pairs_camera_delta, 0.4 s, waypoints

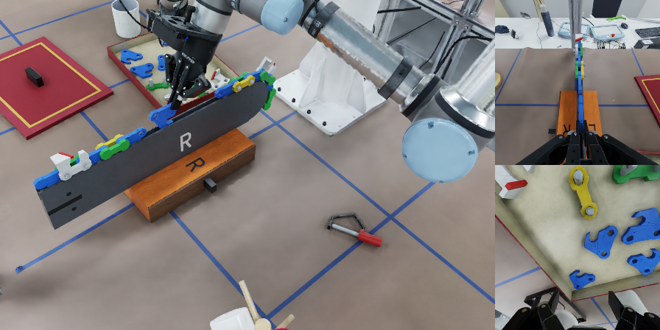R -227 -409 1452, -16 23 96, -98 12 -19, 88. L -154 -132 1007, -41 80 44, -66 -59 47, 8. Camera 904, 7 -66 -75

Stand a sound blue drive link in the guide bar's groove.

R: rotation rx=+0.1 ry=-0.1 rz=+0.0 | L: position x=+1 y=+5 z=+6 rotation rx=+0.0 ry=+0.1 rz=-0.1 grip=-8
